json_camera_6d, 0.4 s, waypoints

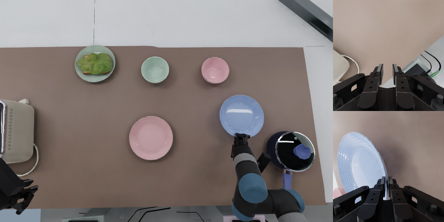R 311 116 789, 18 -43 89, -26 85 46, 6. L -409 225 533, 0 22 98, 74 65 -14, 18. Camera 869, 1 -18 -98
{"right": {"position": [0.311, 0.116, 0.789], "rotation": [0.949, 0.311, -0.044, -0.257, 0.850, 0.461], "gripper": 0.006}, "left": {"position": [-0.409, 0.225, 0.533], "rotation": [0.668, -0.726, 0.163, 0.744, 0.653, -0.141], "gripper": 0.018}}

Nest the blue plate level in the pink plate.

{"right": {"position": [0.188, 0.114, 0.780], "rotation": [0.996, -0.082, 0.028, 0.062, 0.902, 0.428], "gripper": 0.000}, "left": {"position": [-0.409, 0.225, 0.533], "rotation": [0.667, -0.727, 0.163, 0.745, 0.652, -0.140], "gripper": 0.018}}
